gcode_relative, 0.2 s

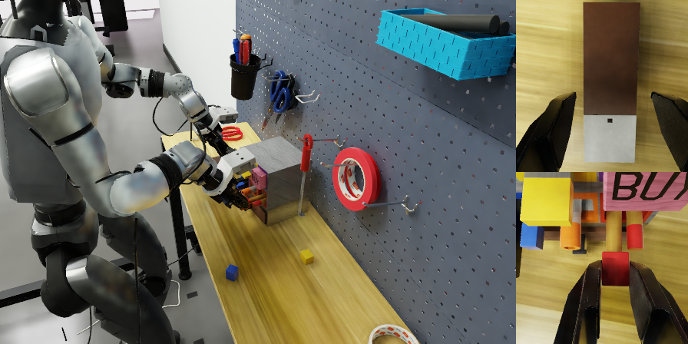R 298 -16 67, 61 18 -77, 28 -96 0, 19. L 290 232 56, 40 10 -91, 26 -97 0, 61. Camera 162 -711 605, 20 81 -55, 97 -24 0

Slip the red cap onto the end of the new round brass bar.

T1 G91 G1 X1.8 Y0.3 Z2.3 A0.3 B-0.2 C0.0 S35.4
T2 G91 G1 X0.0 Y0.0 Z0.0 A0.0 B0.0 C0.0 S60.2
